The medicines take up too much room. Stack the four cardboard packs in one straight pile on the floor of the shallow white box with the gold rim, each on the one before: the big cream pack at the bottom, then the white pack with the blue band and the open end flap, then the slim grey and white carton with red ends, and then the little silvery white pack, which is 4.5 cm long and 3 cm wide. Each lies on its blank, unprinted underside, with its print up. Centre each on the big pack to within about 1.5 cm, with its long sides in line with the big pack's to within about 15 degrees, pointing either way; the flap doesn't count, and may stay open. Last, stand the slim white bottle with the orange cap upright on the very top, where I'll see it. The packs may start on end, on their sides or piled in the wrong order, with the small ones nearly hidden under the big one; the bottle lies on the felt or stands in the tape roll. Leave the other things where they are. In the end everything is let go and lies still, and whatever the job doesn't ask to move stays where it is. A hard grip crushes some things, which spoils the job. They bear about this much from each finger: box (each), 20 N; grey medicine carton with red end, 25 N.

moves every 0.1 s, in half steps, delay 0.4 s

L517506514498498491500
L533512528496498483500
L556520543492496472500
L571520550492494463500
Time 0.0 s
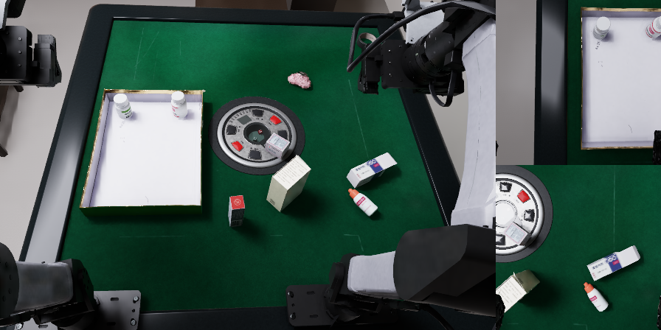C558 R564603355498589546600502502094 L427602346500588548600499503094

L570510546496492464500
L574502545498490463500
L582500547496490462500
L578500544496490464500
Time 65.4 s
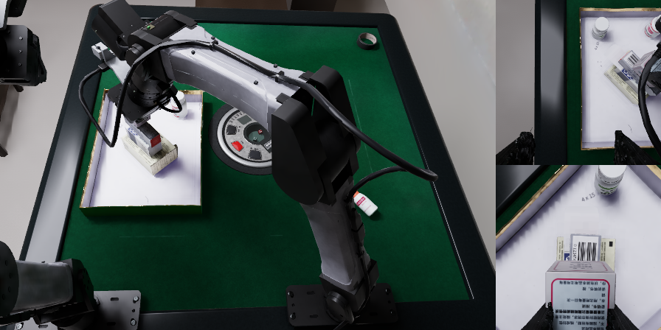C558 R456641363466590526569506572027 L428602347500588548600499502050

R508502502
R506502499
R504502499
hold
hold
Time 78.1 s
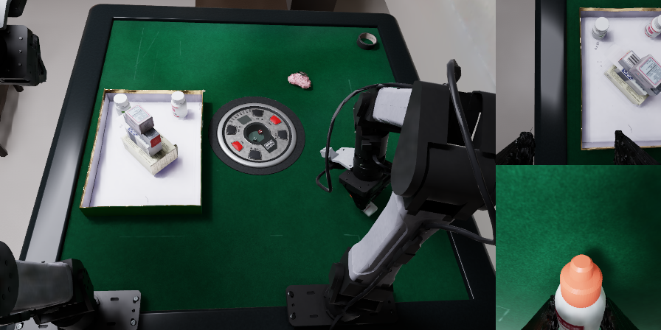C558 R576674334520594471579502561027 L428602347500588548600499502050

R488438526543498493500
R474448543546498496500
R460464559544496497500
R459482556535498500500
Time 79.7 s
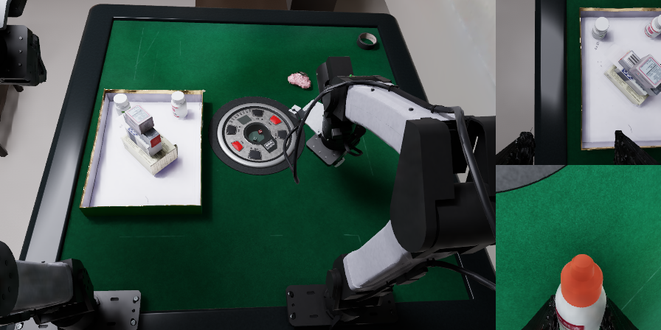C558 R557663358520596521573471561027 L428602347500588548600499502050

R426454568538500523500
R408450572541498526500
R425456561536498522500
R423456559536500524500
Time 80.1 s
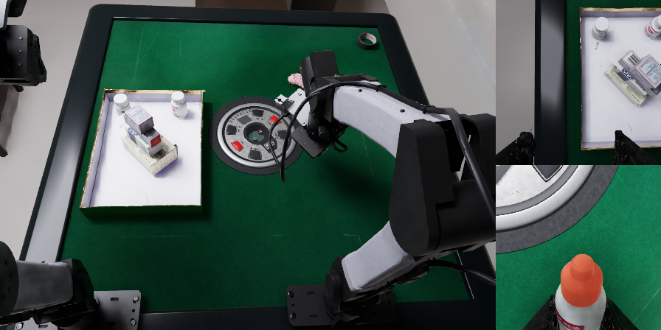C558 R549661365515593533573467560027 L428602347500588548600499502050

R418454556535500528500
R401448558536496531500
R421454552531498525500
R419450552533498528500
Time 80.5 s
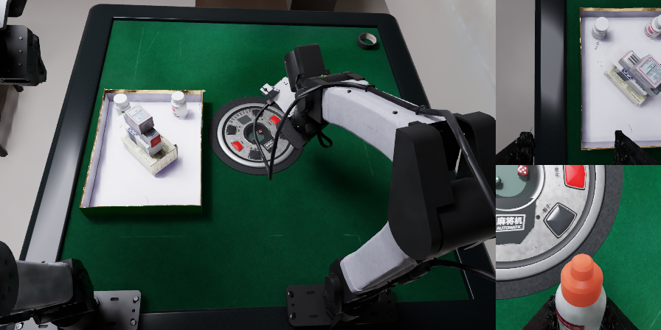C558 R539657370508590543574465558027 L428602347500588548600499502050

R412448548532498532500
R395444547535494534500
R415450543530496529500
R413444540530496533500
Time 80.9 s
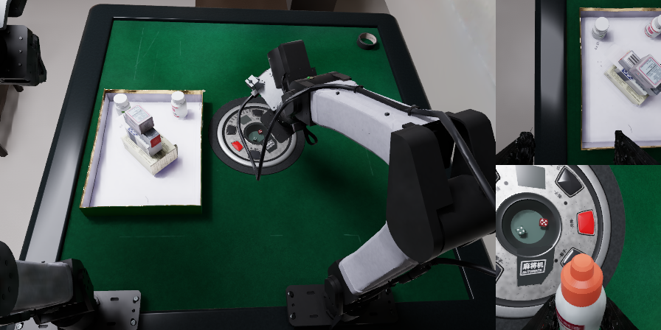C558 R529654374500586552575466557027 L428602347500588548600499502050

R408440537529496535500
R392434535532492540500
R411440532530494533500
R410436529529494535500
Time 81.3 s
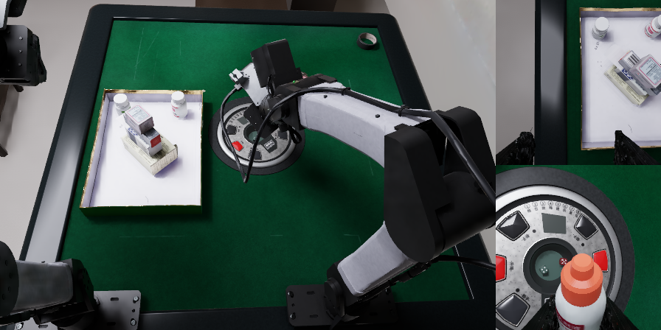C558 R519651376492581558576467557027 L428602347500588548600499502050

R405434524528494539500
R389430521529492543500
R410436519525494536500
R411432515524494538500
